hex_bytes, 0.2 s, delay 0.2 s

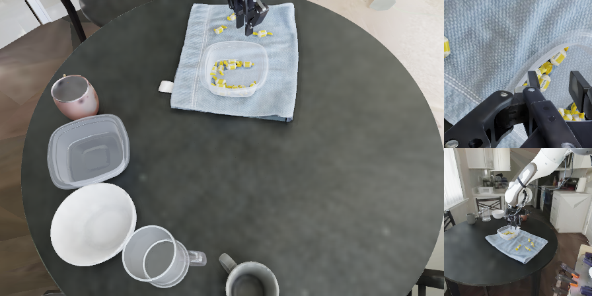R 56 535 614, 2 100 -4, 59 -4 -81, 34. Camera 655, 0 89 45, 100 0 0

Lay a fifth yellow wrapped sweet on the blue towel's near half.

7948118058067FE7AF9FD
